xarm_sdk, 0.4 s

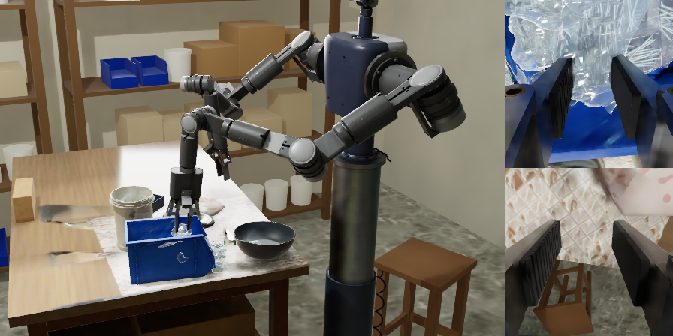R 403 -229 154, -15 -1 -99, 18 -98 -2, 38. L 632 108 132, 8 -12 -99, 99 -13 10, 25. Camera 973 1687 908, -31 -89 -34, -94 33 0
right.set_servo_cartesian([403.4, -229.2, 153.9, -179.0, 8.4, 10.8])
right.set_gripper_position(429)
left.set_servo_cartesian([631.9, 107.9, 131.6, 174.4, 6.2, 81.8])
left.set_gripper_position(286)

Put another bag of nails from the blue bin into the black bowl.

right.set_servo_cartesian([403.4, -229.2, 153.9, -179.1, 8.3, 10.8])
right.set_gripper_position(449)
left.set_servo_cartesian([512.8, 79.9, 116.5, 181.1, 3.5, 78.2])
left.set_gripper_position(227)
